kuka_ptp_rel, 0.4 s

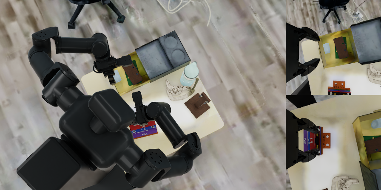R joints -40 -24 86 -98 -98 67 -59, 184 -38 40, 0 0 -100, 84 -54 0, 68. L joints -18 58 -44 -116 97 74 47, 246 250 107, 4 -3 -100, -54 -84 0, 77. Camera 9 -213 1981, 14 14 -98, 69 -72 0

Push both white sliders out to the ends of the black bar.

R: PTP_REL {A1 0.22, A2 0.55, A3 0.57, A4 1.55, A5 2.23, A6 -0.52, A7 2.38}
R: GRIP(98.8)
L: GRIP(78.4)
